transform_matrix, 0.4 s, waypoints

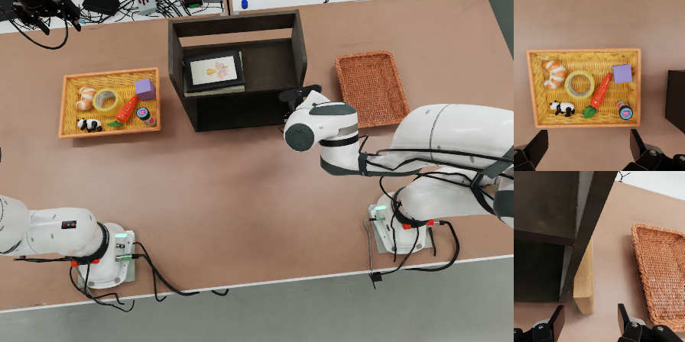R 341 -225 204, 61 -26 -75, -4 -95 31, 63. L 564 481 412, -1 -3 -100, -2 -100 3, 89. Camera -145 -13 1113, 30 -2 -95, -11 -99 -1
right matrix: 0.795 -0.037 0.606 0.341 0.157 -0.952 -0.264 -0.225 0.586 0.305 -0.751 0.204; gripper: 0.063
left matrix: 1.000 -0.017 -0.012 0.564 -0.018 -0.999 -0.031 0.481 -0.012 0.031 -0.999 0.412; gripper: 0.089

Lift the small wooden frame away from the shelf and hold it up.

right matrix: 0.767 -0.017 0.641 0.344 0.169 -0.959 -0.228 -0.213 0.618 0.283 -0.733 0.194; gripper: 0.062
